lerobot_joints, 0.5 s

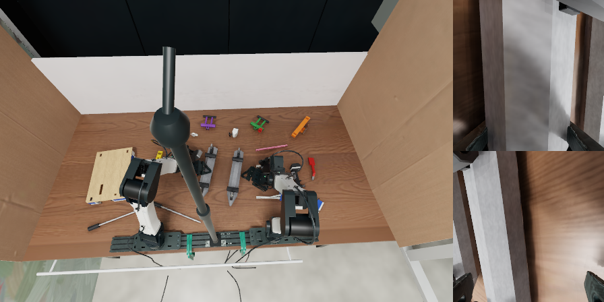R joints -5 79 28 -17 -39 25, 259 -169 57, 36 59 -72, -24 -69 -68, 82. L joints -16 108 51 -9 41 -18, 320 41 32, 10 -72 -69, -17 -69 70, 50. Camera -149 -35 1010, 51 -3 -86, -5 -100 0
{"right_j1.pos": -5.1, "right_j2.pos": 78.5, "right_j3.pos": 28.3, "right_j4.pos": -16.8, "right_j5.pos": -38.7, "right_j6.pos": 25.0, "right_grip.pos": 86, "left_j1.pos": -16.1, "left_j2.pos": 108.2, "left_j3.pos": 51.2, "left_j4.pos": -9.3, "left_j5.pos": 41.5, "left_j6.pos": -18.2, "left_grip.pos": 52}

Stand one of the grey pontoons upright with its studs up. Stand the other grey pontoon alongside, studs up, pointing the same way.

{"right_j1.pos": -12.1, "right_j2.pos": 81.5, "right_j3.pos": 47.2, "right_j4.pos": -31.5, "right_j5.pos": -33.6, "right_j6.pos": 18.6, "right_grip.pos": 41, "left_j1.pos": -15.9, "left_j2.pos": 108.0, "left_j3.pos": 51.4, "left_j4.pos": -9.2, "left_j5.pos": 41.8, "left_j6.pos": -18.1, "left_grip.pos": 7}
